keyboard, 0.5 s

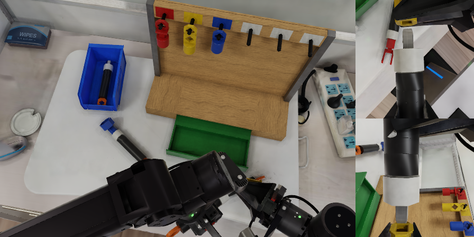R 122 630 134, -80 16 58, -2 -97 24, 19. L 48 613 84, 34 94 3, 59 -19 -78, 24. Camera 817, 0 91 41, 100 0 0

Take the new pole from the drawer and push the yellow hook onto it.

R> a3 r2 s4 i1 q2 x19 L> x24
